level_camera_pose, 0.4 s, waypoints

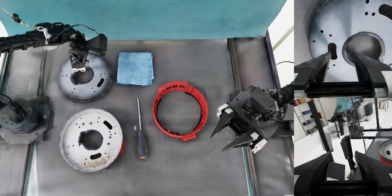R 205 653 110, -83 -4 -56, -55 26 80, 40. L -259 900 490, 2 100 2, 4 2 -100, 37. Camera 958, 1 94 34, 100 -1 0
R551663278417496444445526580040 L435725372502600502504502400037

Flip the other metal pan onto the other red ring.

R551663278417496445445526580040 L434727372500600500505500400038
